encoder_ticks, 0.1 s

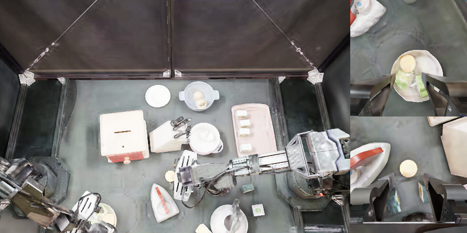R joints 3 15 14 -15 46 -156, 16 -7 64, 17 27 -95, 97 -24 10, 48. L joints -36 -20 52 15 42 -18, -121 235 85, -3 -36 -93, -88 45 -14, 42. Camera -169 1 1036, 38 -1 -92, -2 -100 1
2086,2220,2208,1877,2572,275,48,1643,1823,2643,2219,2531,1840,42

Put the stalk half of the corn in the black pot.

2080,2220,2201,1876,2574,279,48,1646,1850,2645,2219,2530,1838,43
